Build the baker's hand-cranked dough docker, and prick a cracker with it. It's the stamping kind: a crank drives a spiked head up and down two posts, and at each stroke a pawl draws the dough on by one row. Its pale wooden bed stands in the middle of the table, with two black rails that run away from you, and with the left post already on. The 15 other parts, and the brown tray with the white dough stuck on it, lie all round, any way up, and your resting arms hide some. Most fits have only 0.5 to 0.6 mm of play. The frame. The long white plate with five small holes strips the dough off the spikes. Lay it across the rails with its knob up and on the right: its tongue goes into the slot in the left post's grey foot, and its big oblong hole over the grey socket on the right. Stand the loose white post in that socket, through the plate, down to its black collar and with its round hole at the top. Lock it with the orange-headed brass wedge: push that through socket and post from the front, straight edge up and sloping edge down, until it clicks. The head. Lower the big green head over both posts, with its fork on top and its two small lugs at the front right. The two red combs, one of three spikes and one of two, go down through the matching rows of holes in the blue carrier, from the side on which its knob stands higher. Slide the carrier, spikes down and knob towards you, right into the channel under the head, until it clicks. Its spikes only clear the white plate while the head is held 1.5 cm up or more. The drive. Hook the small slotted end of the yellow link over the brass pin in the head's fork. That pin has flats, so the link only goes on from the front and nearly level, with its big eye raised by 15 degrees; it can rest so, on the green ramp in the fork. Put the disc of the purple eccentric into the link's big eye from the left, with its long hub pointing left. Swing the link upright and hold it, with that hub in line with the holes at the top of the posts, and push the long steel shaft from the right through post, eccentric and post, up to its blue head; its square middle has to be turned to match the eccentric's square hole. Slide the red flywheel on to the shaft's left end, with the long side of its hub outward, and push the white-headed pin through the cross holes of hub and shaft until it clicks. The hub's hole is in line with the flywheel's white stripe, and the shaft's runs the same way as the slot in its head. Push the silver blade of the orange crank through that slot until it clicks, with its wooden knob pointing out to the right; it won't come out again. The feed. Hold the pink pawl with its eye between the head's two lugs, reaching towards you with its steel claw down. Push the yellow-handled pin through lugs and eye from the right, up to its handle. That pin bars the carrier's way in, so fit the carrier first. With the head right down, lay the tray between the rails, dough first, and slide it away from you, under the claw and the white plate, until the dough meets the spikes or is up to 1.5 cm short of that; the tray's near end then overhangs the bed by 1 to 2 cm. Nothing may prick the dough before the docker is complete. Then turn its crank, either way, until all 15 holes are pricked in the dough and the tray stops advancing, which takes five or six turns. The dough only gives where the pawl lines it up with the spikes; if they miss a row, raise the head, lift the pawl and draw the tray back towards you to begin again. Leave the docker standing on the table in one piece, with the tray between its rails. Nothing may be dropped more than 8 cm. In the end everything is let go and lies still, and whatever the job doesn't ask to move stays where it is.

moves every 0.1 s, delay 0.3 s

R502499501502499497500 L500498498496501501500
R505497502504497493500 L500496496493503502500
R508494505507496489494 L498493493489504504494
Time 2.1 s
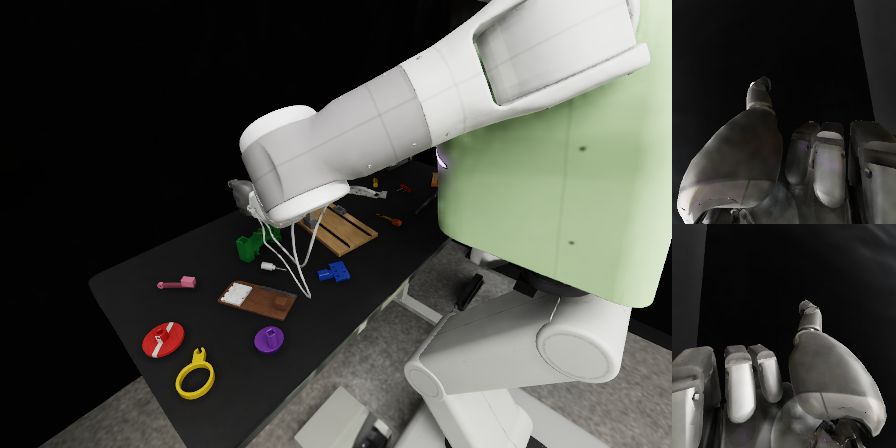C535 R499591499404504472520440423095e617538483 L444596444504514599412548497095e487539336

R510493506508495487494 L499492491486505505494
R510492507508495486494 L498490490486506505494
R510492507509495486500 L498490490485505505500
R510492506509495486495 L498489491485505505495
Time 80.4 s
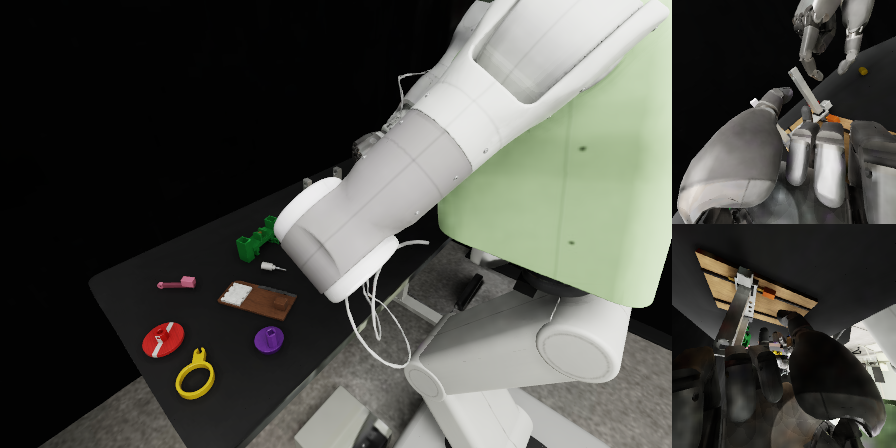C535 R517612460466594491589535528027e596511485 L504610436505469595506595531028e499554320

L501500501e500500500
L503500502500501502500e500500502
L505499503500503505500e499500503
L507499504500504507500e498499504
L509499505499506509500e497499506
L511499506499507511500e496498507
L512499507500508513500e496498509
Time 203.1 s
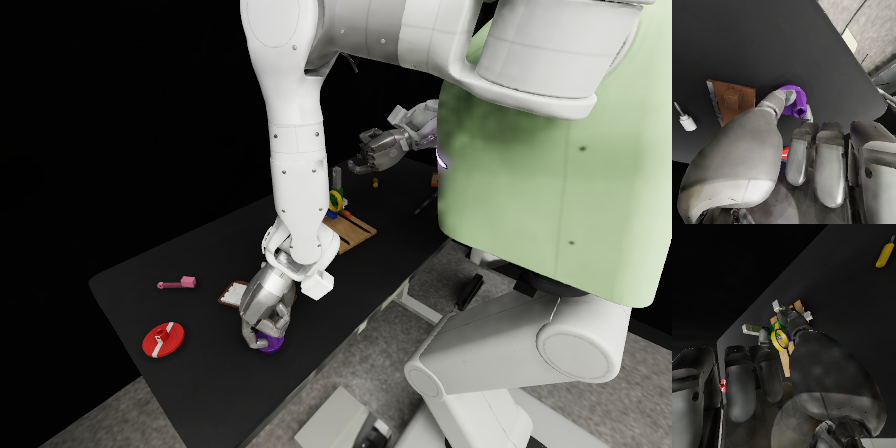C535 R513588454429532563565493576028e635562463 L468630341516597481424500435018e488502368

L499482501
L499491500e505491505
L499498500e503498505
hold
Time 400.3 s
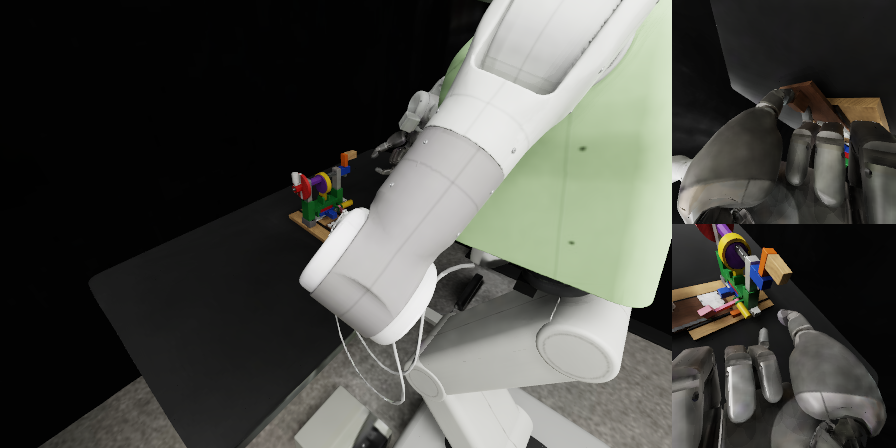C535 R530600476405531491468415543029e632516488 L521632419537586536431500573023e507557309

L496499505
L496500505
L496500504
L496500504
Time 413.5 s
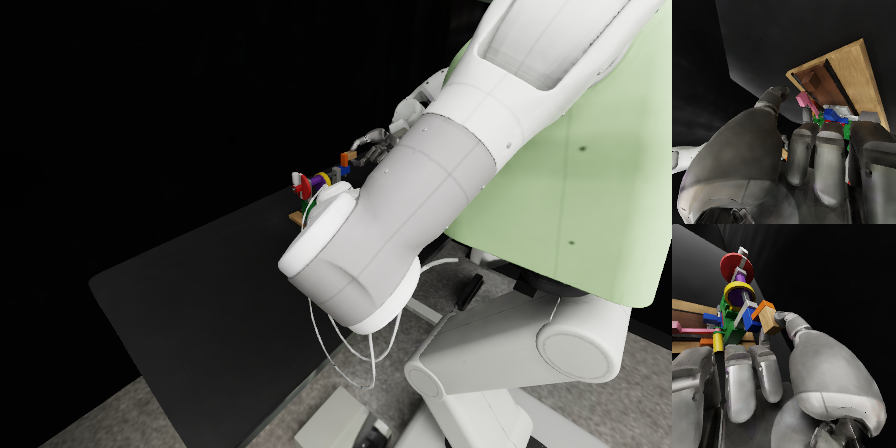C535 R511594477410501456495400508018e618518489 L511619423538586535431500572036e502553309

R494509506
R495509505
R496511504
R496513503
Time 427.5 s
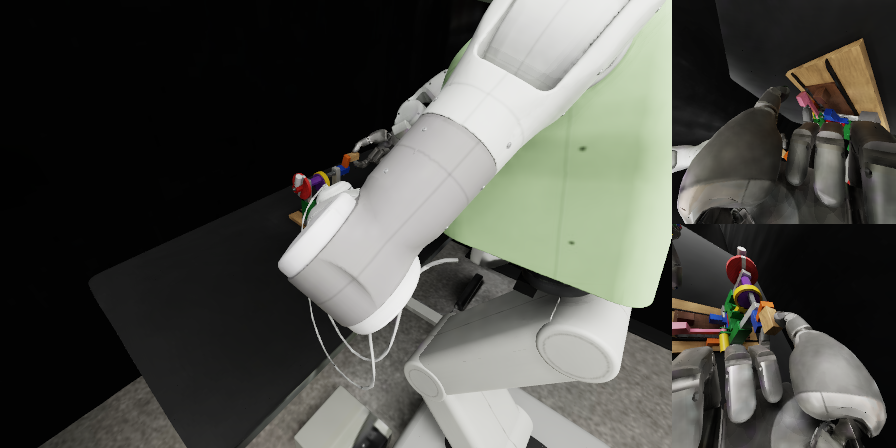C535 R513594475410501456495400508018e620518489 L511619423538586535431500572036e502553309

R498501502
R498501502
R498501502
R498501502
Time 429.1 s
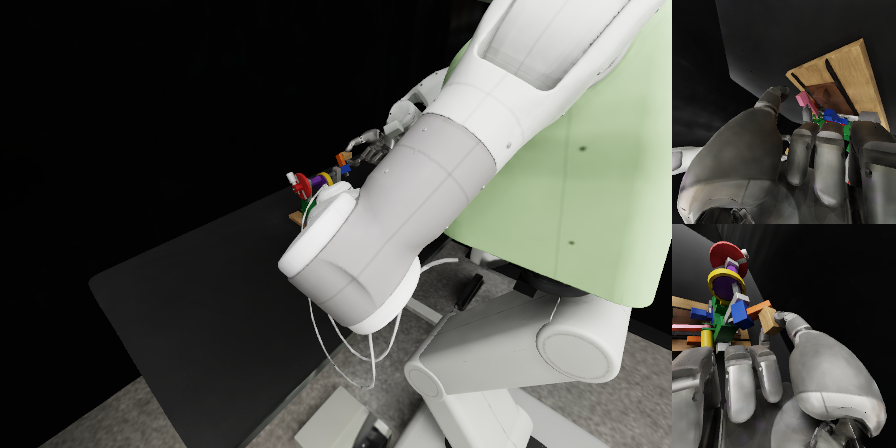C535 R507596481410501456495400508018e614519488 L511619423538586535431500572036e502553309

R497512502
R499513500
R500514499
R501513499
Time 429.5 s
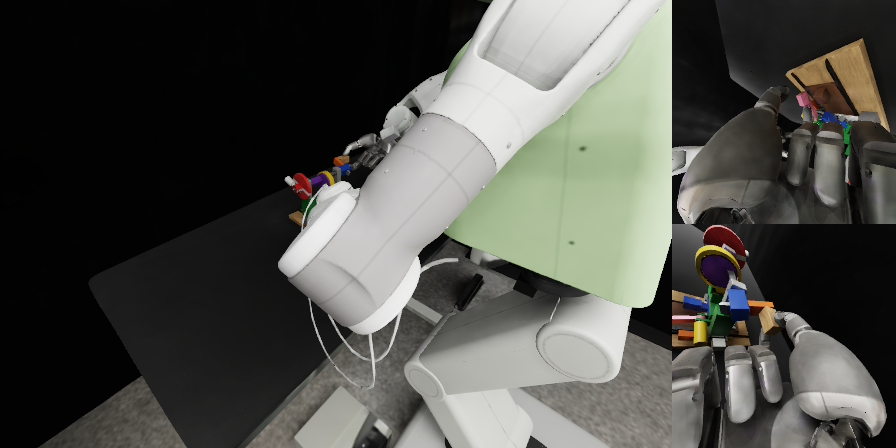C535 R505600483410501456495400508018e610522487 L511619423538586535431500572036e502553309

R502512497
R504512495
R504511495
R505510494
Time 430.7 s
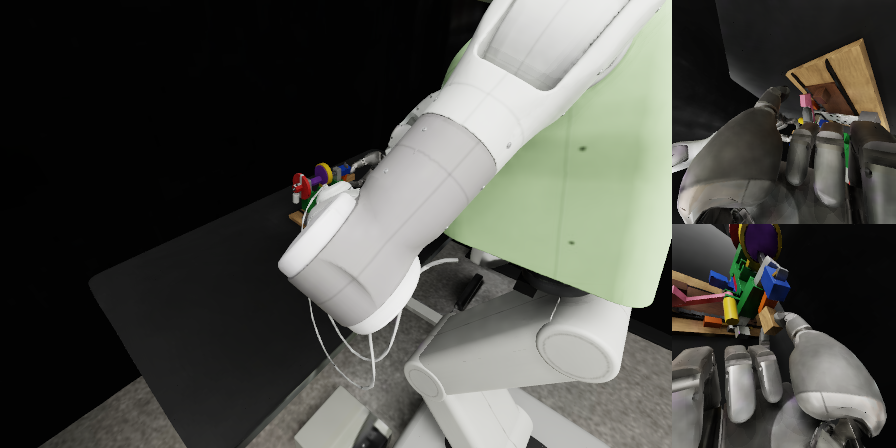C535 R511613477410501456494401508018e610528486 L511619423538586535431500572036e502553309

R509495492
R511492490
R510488492
R508485493
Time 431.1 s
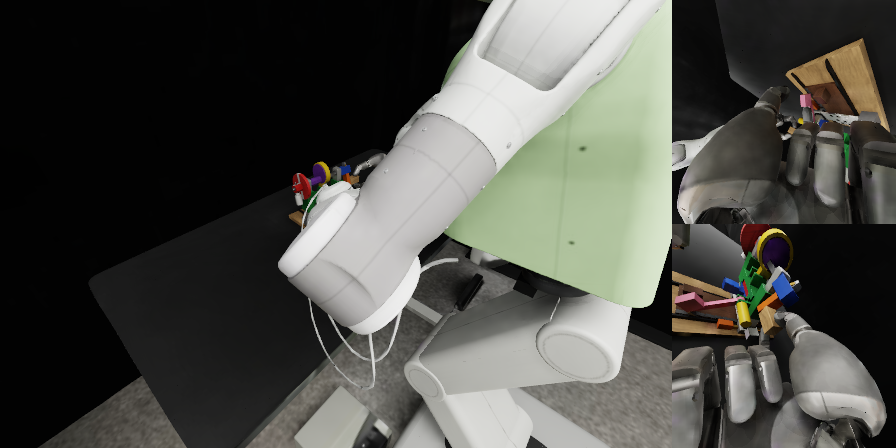C535 R514612472410501456494401509018e613527486 L511619423538586535431500572036e502553309

R505483496
R503482498
R500482502
R498482504
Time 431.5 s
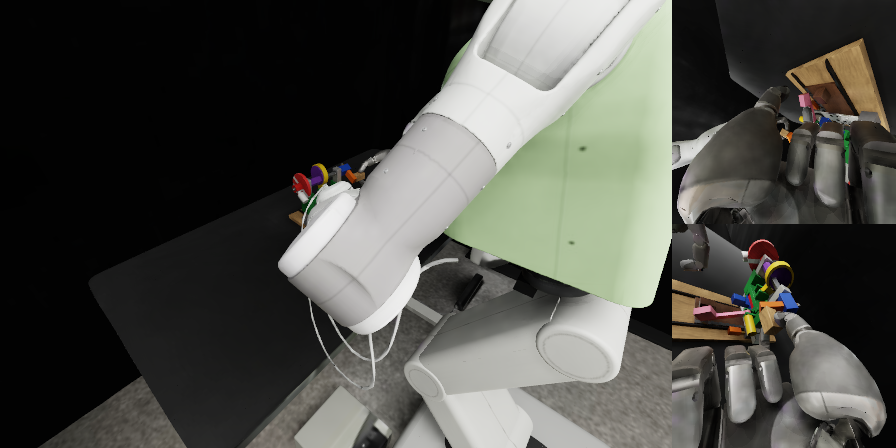C535 R518607468410501456494401508018e618524488 L511619423538586535431500572036e502553309

R495483506
R493484509
R494489508
R495494506
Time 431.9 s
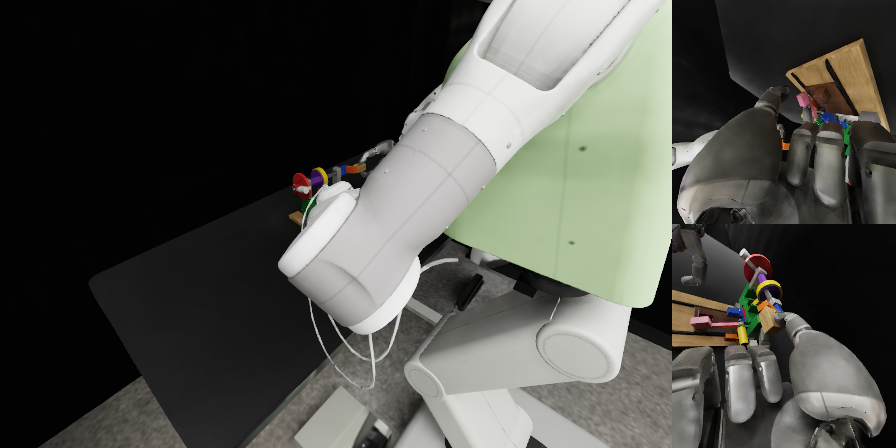C535 R518599469410502456494401508018e621520488 L511619423538586535431500572036e502553309

R496496505
R496497504
R496497504
R496497504
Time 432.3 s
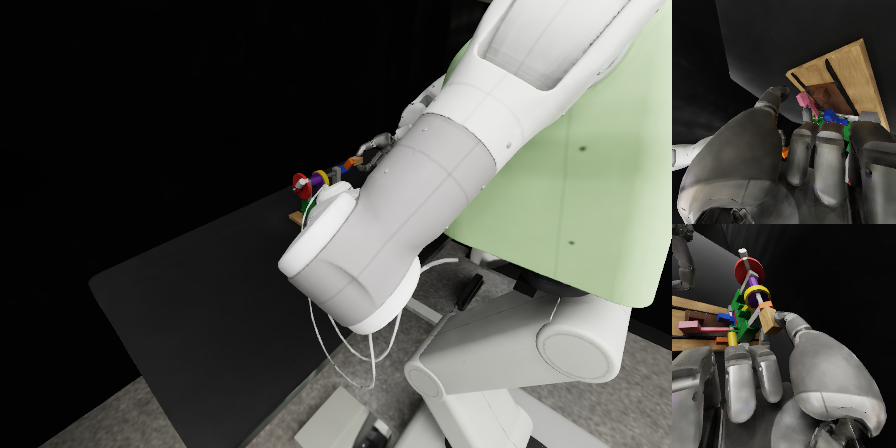C535 R515595472410502456494401508018e621518489 L511619423538586535431500572036e502553309

R497497503
R498498503
R497499503
R497499503
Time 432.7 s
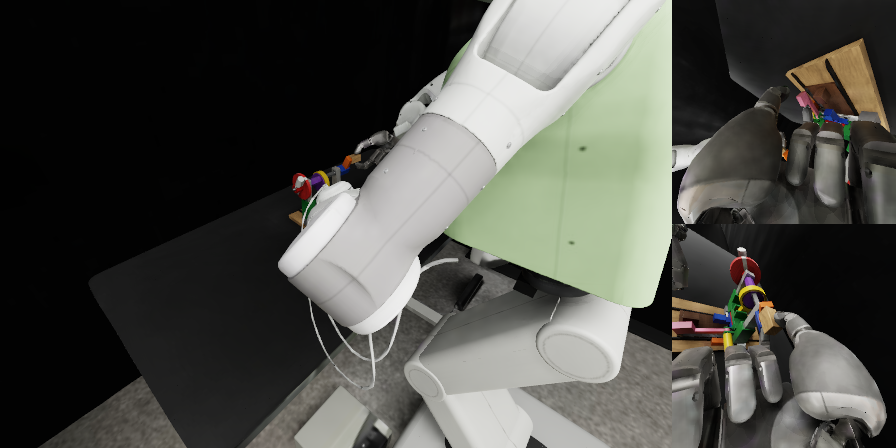C535 R514594473410502456494401508018e620518489 L511619423538586535431500572036e502553309

R498500503
R498500503
R497500503
R497500503
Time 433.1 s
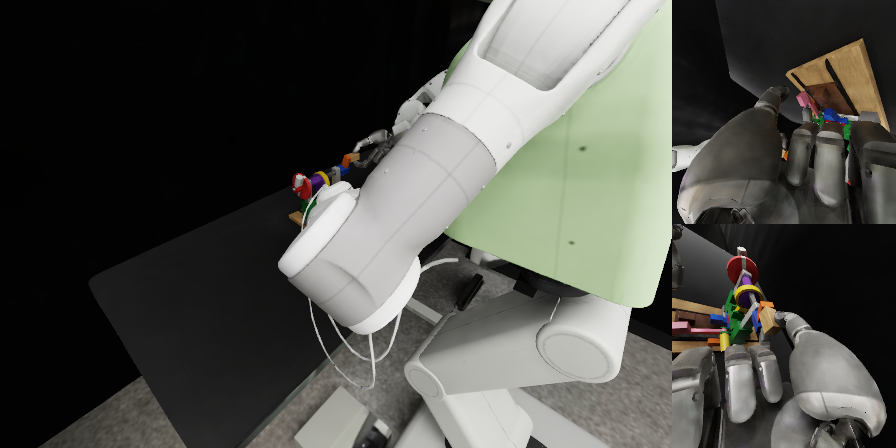C535 R513594474410501456495400508018e620518489 L511619423538586535431500572036e502553309

R498501502
R499501502
R499501502
R498501502
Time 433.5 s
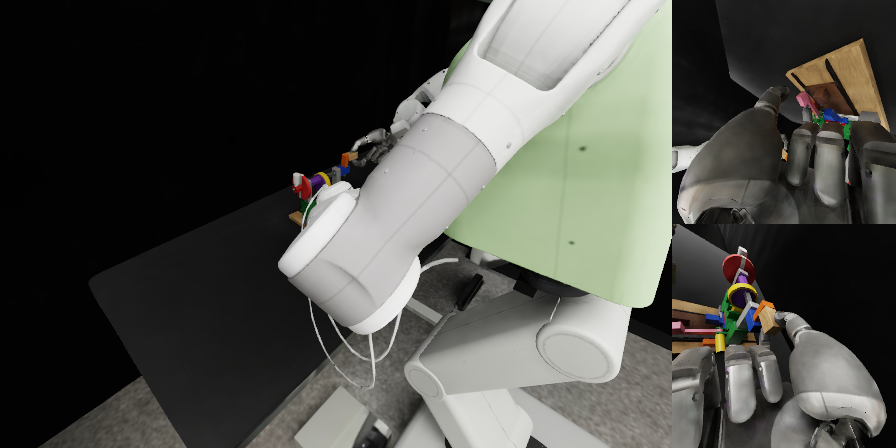C535 R512593476410501456495400508018e619518489 L511619423538586535431500572036e502553309

hold
hold
hold
hold
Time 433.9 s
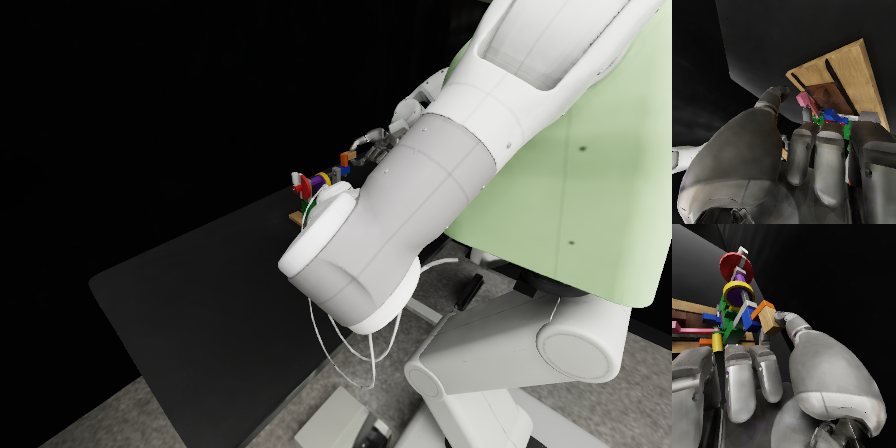C535 R511593477410501456495400508018e618518489 L511619423538586535431500572036e502553309

R501500499500500500514
R502500499500500500509
R503500499500500500515
R503499499500500500510
R506497502
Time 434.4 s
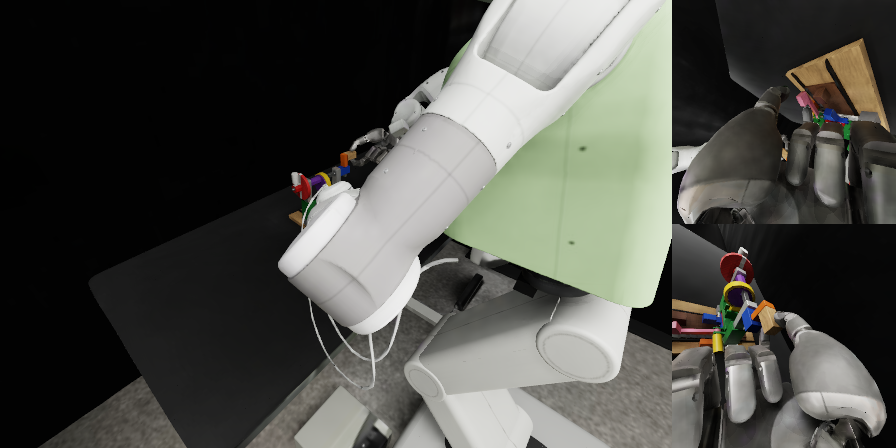C535 R511593476410501456495400508020e618518489 L511619423538586535431500572036e502553309

R509496505
R507497505
R506496504
R507496504
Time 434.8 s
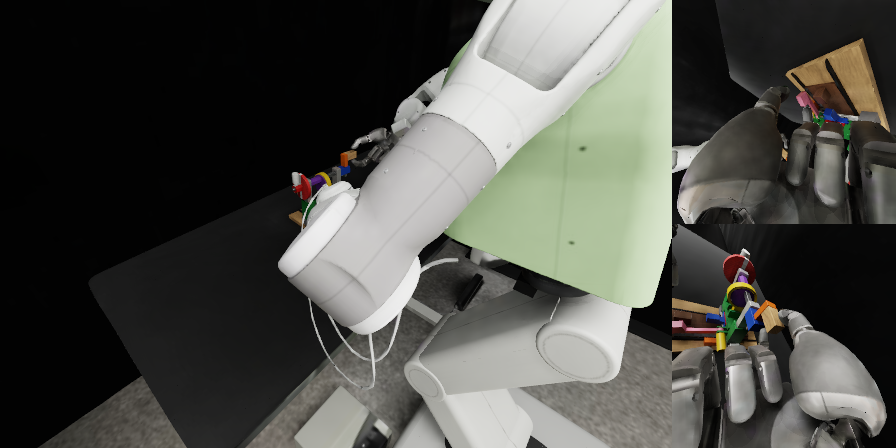C535 R513593476410501456494401509031e620517489 L511619423538586535431500572036e502553309

R507496505
R507497504
R506497503
R510493505
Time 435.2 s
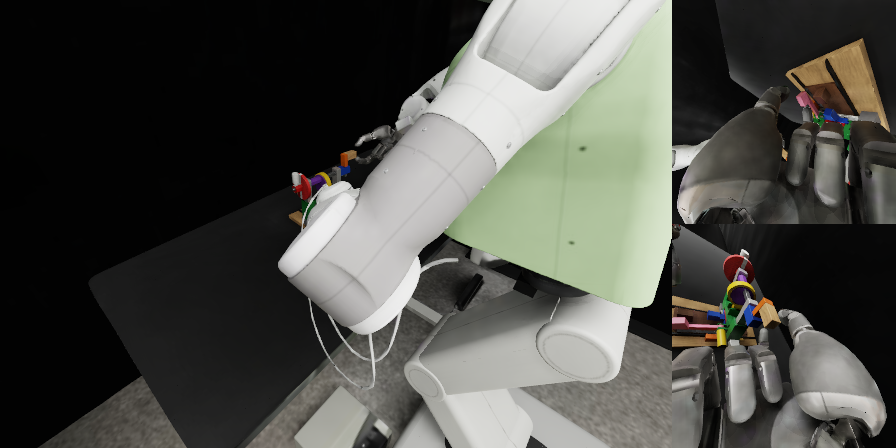C535 R516592478410501456494401509031e624516489 L511619423538586535431500572036e502553309

R514488508
R512490507
R508493505
R504496503
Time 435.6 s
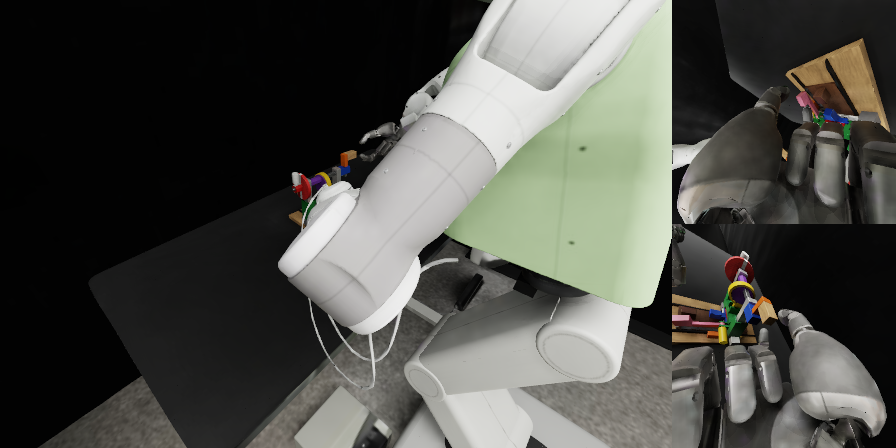C535 R520589480410501456494401509031e627514489 L511619423538586535431500572036e502553309

R501499501
hold
hold
hold
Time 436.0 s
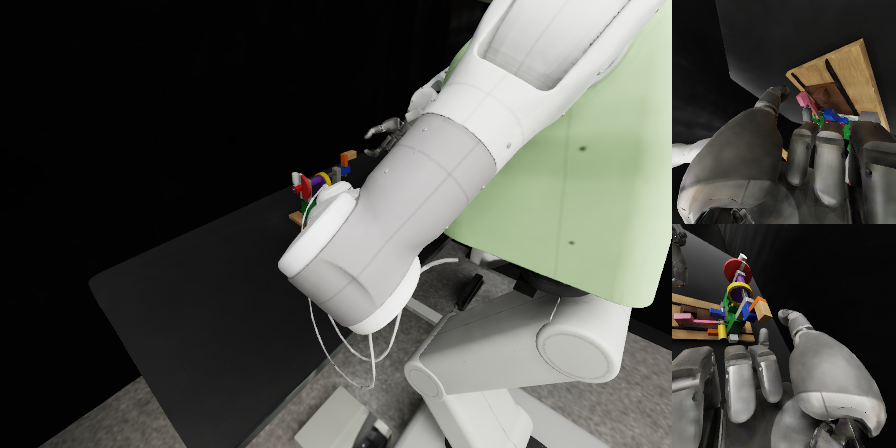C535 R523587481410501456494401509031e632513488 L511619423538586535431500572036e502553309

hold
hold
hold
hold
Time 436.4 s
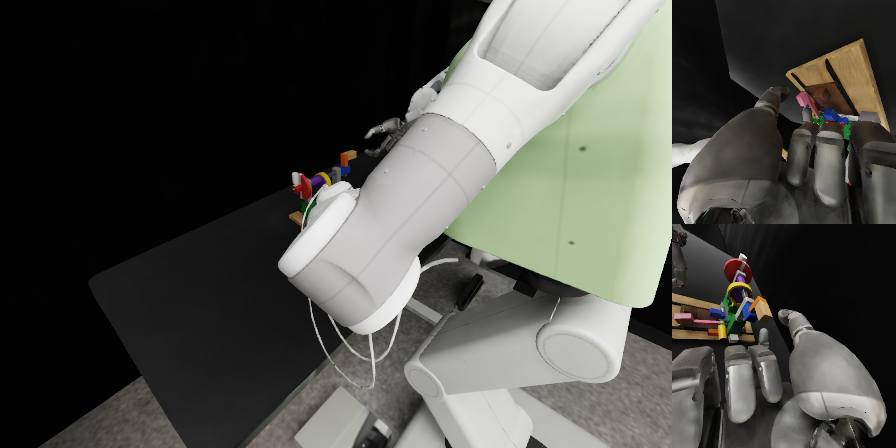C535 R523587481410501456494401508031e632513488 L511619423538586535431500572036e502553309

hold
hold
hold
hold
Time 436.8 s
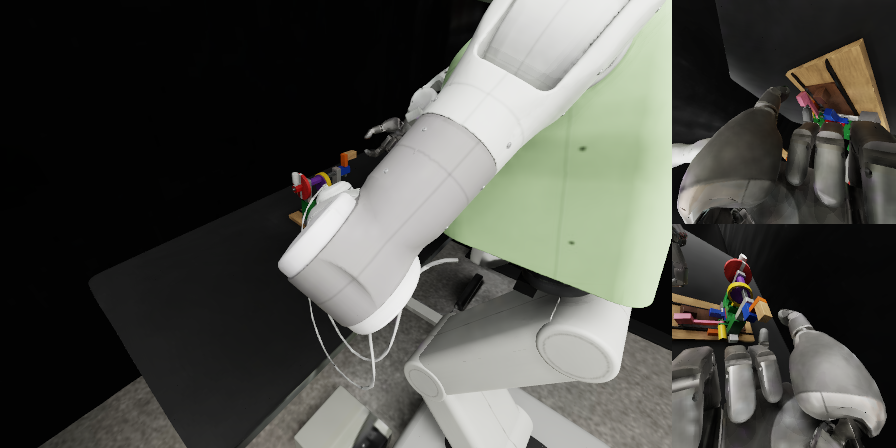C535 R523587481410501456495400508031e632513488 L511619423538586535431500572036e502553309

hold
hold
hold
hold
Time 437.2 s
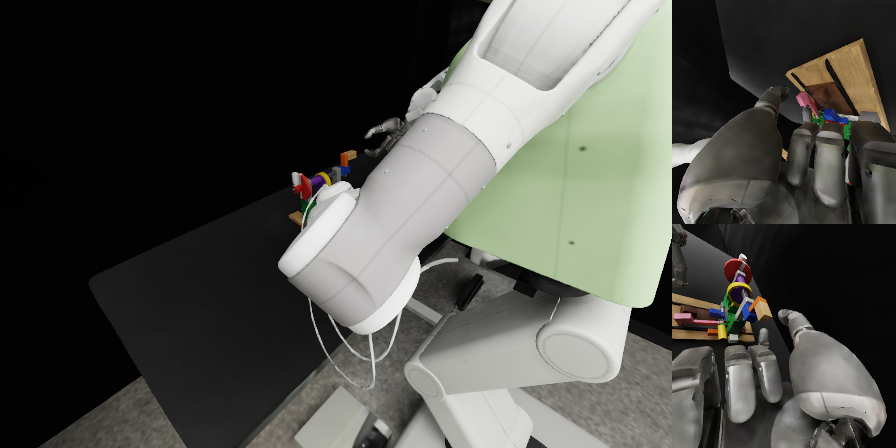C535 R523587481410501456495400508031e632513488 L511619423538586535431500572036e502553309

done
